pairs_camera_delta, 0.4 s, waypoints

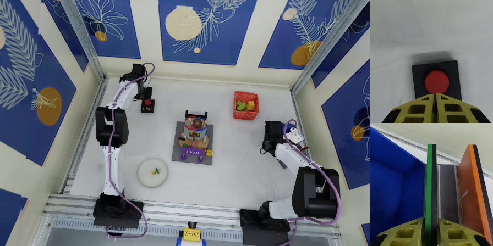R 471 108 948, 70 9 71, 38 78 -49, 10. L -211 -140 1086, 3 12 99, 99 12 -5, 0. Camera 946, 2 -52 -85

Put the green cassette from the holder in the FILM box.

R: position x=+0 y=+0 z=+0 rotation rx=-0.2 ry=+0.1 rz=+0.0 grip=+13 | L: position x=+0 y=+0 z=+0 rotation rx=+0.1 ry=+0.0 rz=+0.0
